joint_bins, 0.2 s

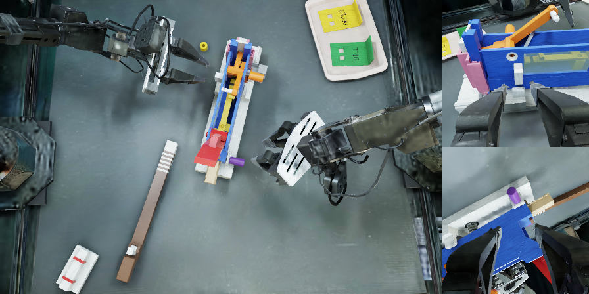R joints 9 -8 41 -23 25 -113, -22 -72 113, 7 57 -82, -77 55 31, 36. L joints 41 15 40 71 -57 -31, 153 36 109, -24 -92 -30, -96 27 -7, 24. Camera -199 8 874, 24 0 -97, -4 -100 -1

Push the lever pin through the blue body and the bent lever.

124 122 135 135 118 147 154 128 128 129 128 128 128 101
